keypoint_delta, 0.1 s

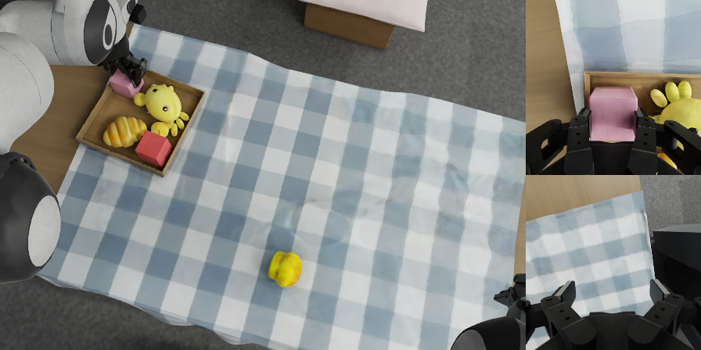R 313 660 9, 0 100 0, -46 0 -89, 85. L -298 857 531, -1 100 -3, 92 0 -38, 40. Camera 903, 0 94 34, 100 0 0

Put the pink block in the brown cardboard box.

R500500500 L500499503467499520541500490
